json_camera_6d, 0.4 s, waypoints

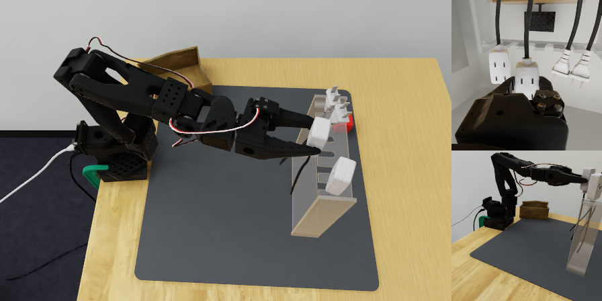R 105 -15 410, 95 27 -15, 30 -85 44, 27. Camera 578, 0 -45 -89
{"arm": {"position": [0.105, -0.015, 0.410], "rotation": [0.009, 0.462, 0.887, 0.304, -0.846, 0.438], "gripper": 0.027}}

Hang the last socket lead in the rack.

{"arm": {"position": [0.123, -0.012, 0.410], "rotation": [0.008, 0.462, 0.887, 0.297, -0.848, 0.439], "gripper": 0.000}}
